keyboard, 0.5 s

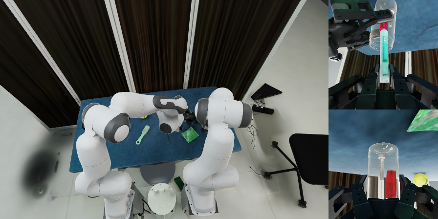R 154 1172 694, -67 50 55, -63 0 -78, 52. L 128 1061 680, 41 55 72, -90 11 43, 14. Camera 1235, -1 84 54, 100 2 0

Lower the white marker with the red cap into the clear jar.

R> x40 L> d1 f9 x14
